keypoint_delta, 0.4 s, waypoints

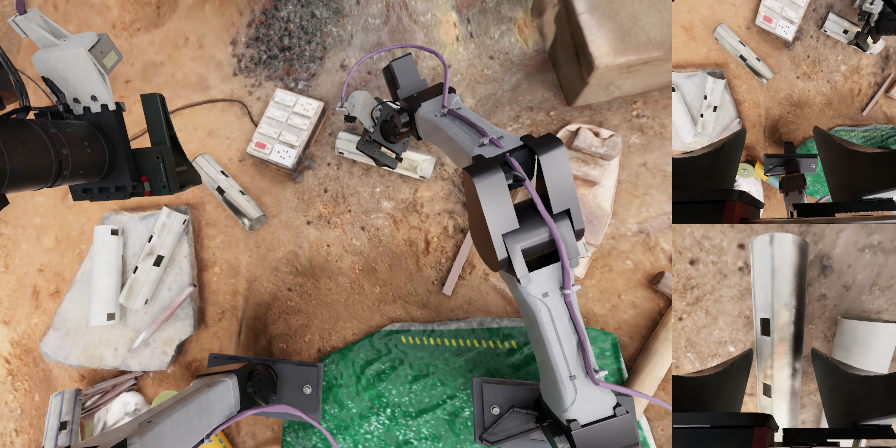R -19 690 354, -54 82 20, 35 1 94, 73. L -291 332 158, 1 87 49, 100 -1 -1, 87. Camera 742, -18 95 24, 98 19 0

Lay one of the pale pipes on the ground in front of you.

R493509498515502531494503468 L464605556481512494490522432
